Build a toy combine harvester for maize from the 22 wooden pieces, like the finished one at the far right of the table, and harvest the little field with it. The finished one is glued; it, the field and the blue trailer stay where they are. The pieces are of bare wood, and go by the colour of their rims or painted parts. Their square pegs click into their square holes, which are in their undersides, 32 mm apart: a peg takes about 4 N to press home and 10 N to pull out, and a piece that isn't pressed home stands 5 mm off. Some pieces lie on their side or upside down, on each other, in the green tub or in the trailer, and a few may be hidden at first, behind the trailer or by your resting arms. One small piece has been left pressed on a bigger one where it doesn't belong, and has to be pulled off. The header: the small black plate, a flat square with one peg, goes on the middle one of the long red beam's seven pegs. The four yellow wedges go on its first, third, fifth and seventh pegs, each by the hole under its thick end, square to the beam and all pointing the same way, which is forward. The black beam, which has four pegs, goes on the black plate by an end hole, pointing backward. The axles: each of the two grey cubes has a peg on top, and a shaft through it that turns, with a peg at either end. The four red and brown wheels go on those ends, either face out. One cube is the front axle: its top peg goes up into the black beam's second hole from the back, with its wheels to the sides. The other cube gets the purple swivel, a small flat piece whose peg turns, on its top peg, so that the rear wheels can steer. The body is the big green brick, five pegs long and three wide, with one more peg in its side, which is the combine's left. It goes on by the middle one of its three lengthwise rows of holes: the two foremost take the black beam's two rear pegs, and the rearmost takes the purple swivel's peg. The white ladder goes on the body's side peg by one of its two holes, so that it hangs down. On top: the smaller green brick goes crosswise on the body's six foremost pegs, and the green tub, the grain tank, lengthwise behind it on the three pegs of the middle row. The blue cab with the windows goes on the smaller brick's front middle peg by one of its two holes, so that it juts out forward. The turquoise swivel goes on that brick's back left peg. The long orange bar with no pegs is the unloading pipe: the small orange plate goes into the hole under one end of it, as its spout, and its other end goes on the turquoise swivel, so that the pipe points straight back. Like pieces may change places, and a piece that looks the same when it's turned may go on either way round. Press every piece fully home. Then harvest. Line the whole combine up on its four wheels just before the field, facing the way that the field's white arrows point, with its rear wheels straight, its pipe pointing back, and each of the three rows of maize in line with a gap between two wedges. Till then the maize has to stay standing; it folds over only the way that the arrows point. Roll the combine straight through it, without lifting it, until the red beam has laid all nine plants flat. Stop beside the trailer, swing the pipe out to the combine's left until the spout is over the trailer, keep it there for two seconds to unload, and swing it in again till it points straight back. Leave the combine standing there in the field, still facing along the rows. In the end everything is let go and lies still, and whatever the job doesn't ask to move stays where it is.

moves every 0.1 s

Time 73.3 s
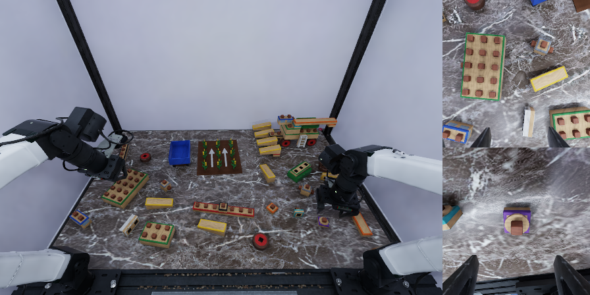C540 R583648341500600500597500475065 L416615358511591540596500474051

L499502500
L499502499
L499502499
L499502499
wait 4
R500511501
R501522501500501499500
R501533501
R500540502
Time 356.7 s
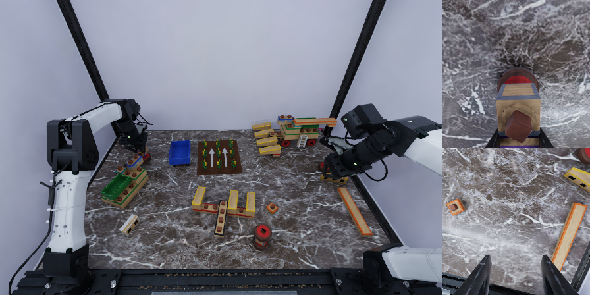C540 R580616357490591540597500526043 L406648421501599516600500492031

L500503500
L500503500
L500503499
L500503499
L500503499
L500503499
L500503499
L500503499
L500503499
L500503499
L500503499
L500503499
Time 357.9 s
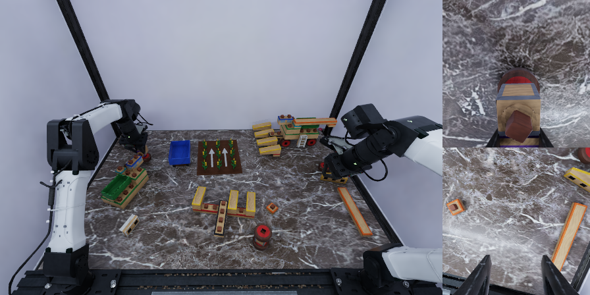C540 R580616357490591540597500526043 L406648421501599516600500492031

hold
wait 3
L501501500500494500490
L502502500500488500490
L502502500499488500490
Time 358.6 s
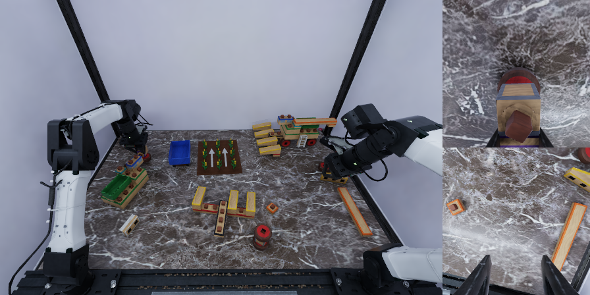C540 R580616357490591540597500526043 L406649421501599516600500495030

L502501500500491500490
L500501500500495500490
L499501501500496500490
hold
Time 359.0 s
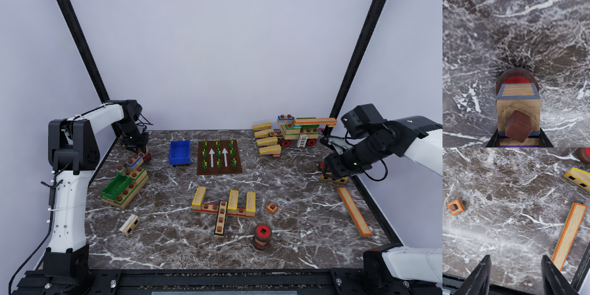C540 R580616357490591540597500526043 L407649421500599516600500501031

hold
hold
hold
hold
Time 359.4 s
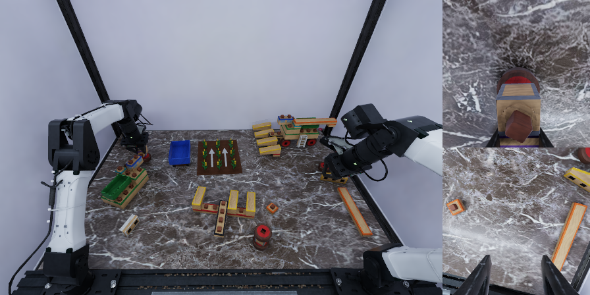C540 R580616357490591540597500526043 L407649421499599516600500503031

L500501500499497500490
L501502500499494500490
L501501500499494500490
L501498501500496500490
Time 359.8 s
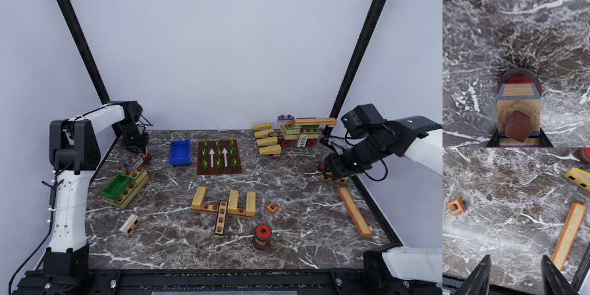C540 R580616357490591540597500526043 L406650421499599515600500508031

L501497501
L501497501
L501497501
L501497501
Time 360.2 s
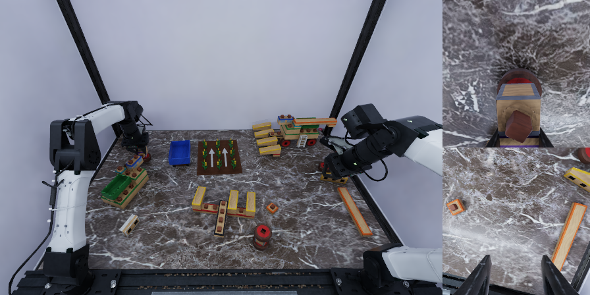C540 R580616357490591540597500526043 L407650421499599516600500509031

L501497500
L501498499
L501499498
L500499499
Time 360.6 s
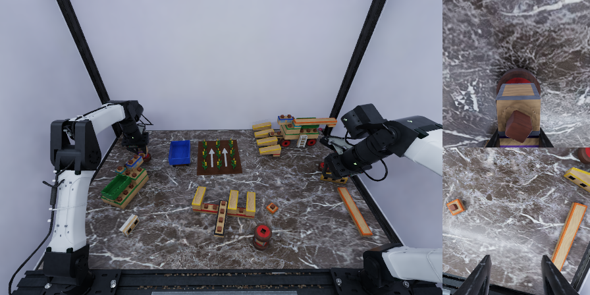C540 R580616357490591540597500526043 L407649421498599515600500509031

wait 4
L500501500
L500502500
L500502500
L500503500
L500503500
L500502500
L500502500
L500503500
L500502500
L500503500
hold
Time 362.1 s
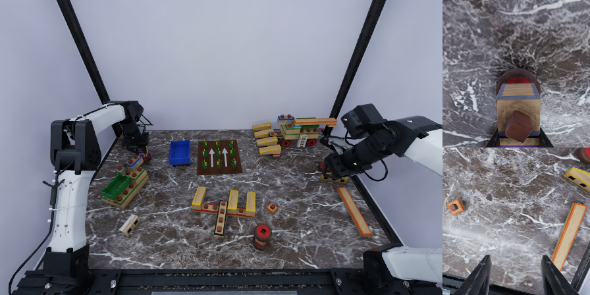C540 R580616357490591540597500526043 L407650421498599515600500509031

hold
L500502499
L499503499
L499502499
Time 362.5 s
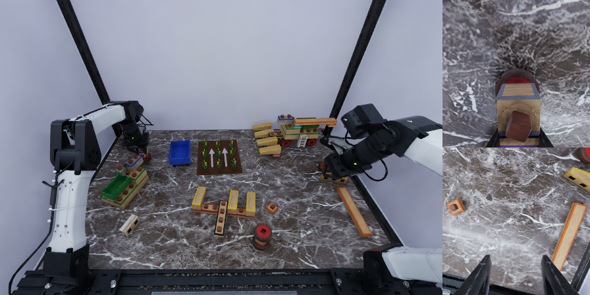C540 R580616357490591540597500526043 L407650421499599516600500509031

L499502499
L499502499
L499502498
L498502497
